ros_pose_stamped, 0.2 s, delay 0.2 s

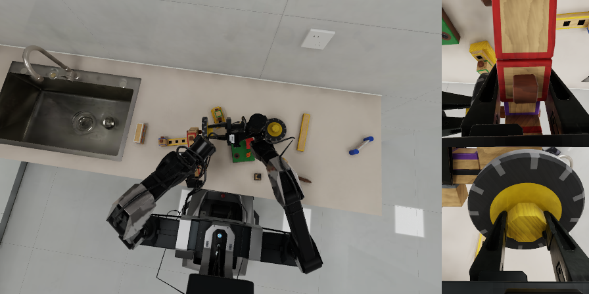R 434 88 208, -16 99 0, 85 14 51, 34. L 338 140 194, 33 5 -94, -16 99 0, 31. Camera 239 20 950, 18 3 -98, 13 -99 -1
right_pose: {position: {x: 0.4343, y: 0.0878, z: 0.2078}, orientation: {x: -0.302, y: -0.641, z: -0.584, w: 0.397}}
right_gripper: {position: 0.0340}
left_pose: {position: {x: 0.3379, y: 0.1400, z: 0.1944}, orientation: {x: -0.078, y: 0.982, z: 0.011, w: 0.169}}
left_gripper: {position: 0.0315}

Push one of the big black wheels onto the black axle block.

right_pose: {position: {x: 0.4324, y: 0.0945, z: 0.2083}, orientation: {x: -0.302, y: -0.640, z: -0.585, w: 0.396}}
right_gripper: {position: 0.0000}
left_pose: {position: {x: 0.3378, y: 0.1398, z: 0.1944}, orientation: {x: -0.078, y: 0.982, z: 0.012, w: 0.169}}
left_gripper: {position: 0.0000}
